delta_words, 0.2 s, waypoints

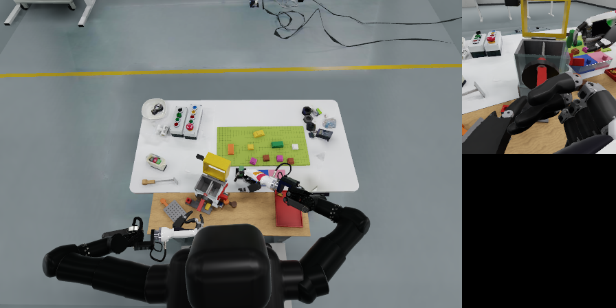R 33 1024 358, -91 20 -36, -39 -12 91, 34, tips -71 110 181, -80 173 201, -69 120 145, -87 120 134, -108 124 126. L -144 1013 228, 32 42 85, 94 -1 -35, 32, tips -1 139 171, 4 195 183, 17 143 132, 32 153 122, 53 161 116. Camera 1193, 0 89 45, 100 0 0

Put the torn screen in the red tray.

R left 20 down 37 near 38 tipnear 3 cw 2 open 6t500501500i500500500 L tipaway 0 open 4i500500500
